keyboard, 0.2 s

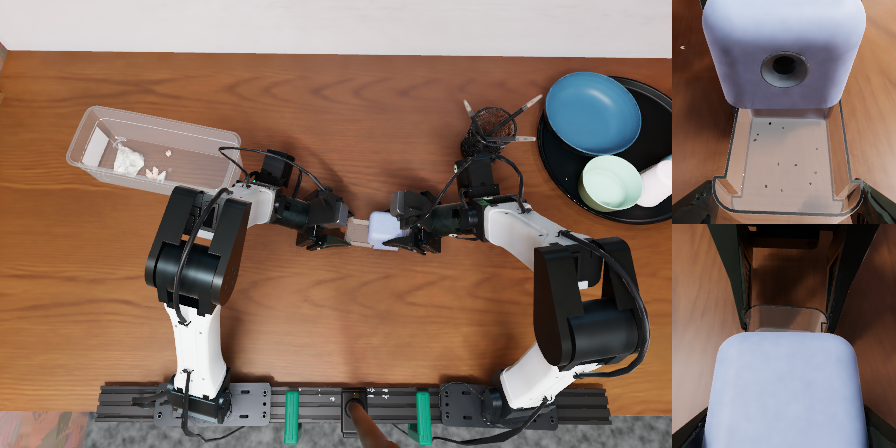R 111 833 282, -81 58 8, 9 -1 100, 57. L 28 869 291, 87 47 -11, -13 0 -99, 56. Camera 895, 1 94 33, 100 -1 0

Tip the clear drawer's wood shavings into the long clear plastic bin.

R> x41 L> d4 s3 k3 x41
